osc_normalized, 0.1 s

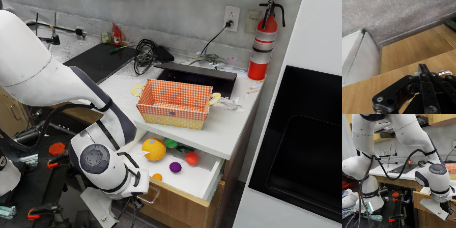R 468 -79 84, 17 27 -95, -64 76 11, 0. Camera 555 -570 836, 5 78 -62, 100 -7 0

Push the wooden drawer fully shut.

[0.048, 0.078, 0.000, 0.023, -0.011, 0.002, 0.99]
